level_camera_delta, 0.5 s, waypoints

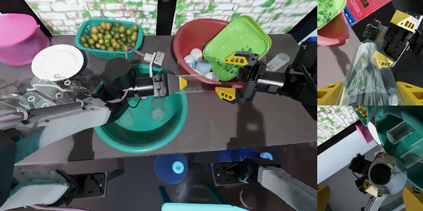R 203 307 232, -87 30 38, 4 82 -57, 79. L 81 339 222, 99 0 14, 7 -87 -49, 54. Camera 570, 4 92 40, 100 -4 0

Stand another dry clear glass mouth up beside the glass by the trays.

R498520499493499500501 L510487499503503497485
